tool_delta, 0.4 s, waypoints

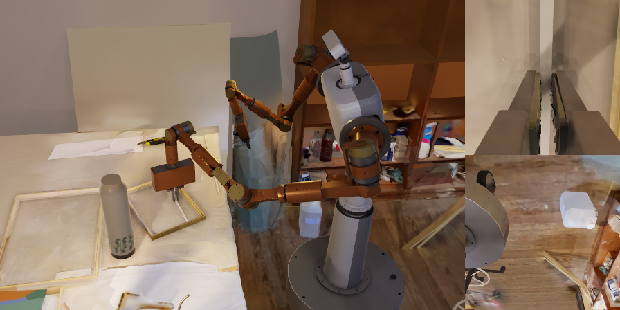R 76 1343 2082, 31 95 3, -5 -1 100, 84. L -218 1223 1497, 0 100 -1, 92 0 40, 4. Base. Camera 1246, 0 56 83, 100 0 0

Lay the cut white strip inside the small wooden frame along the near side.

R500500500500500500500 L501516501500500484496 B500500500
